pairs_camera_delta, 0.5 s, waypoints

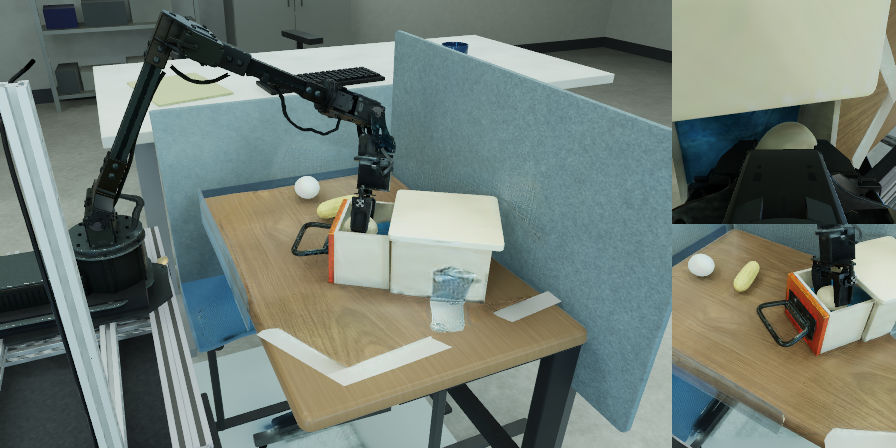R 37 0 819, -9 99 6, -16 4 -99, 43. Camera 471, 0 -88 -47

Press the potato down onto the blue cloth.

position x=+1 y=+1 z=-1 rotation rx=-0.2 ry=+0.0 rz=-0.5 grip=+12
